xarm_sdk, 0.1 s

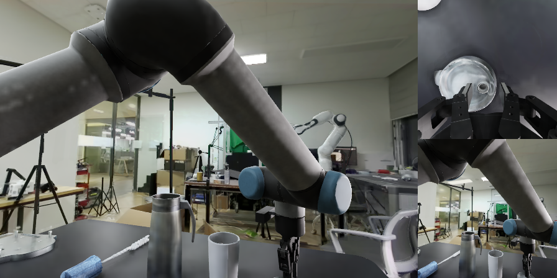R 692 -293 39, 0 0 -100, 98 -19 0, 40. Camera 91 -325 350, 91 41 8, 41 -91 1
arm.set_servo_cartesian([692.5, -292.9, 38.8, 179.8, -0.2, 78.8])
arm.set_gripper_position(403)

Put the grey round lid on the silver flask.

arm.set_servo_cartesian([693.3, -292.5, 34.9, 179.7, -0.2, 78.8])
arm.set_gripper_position(402)
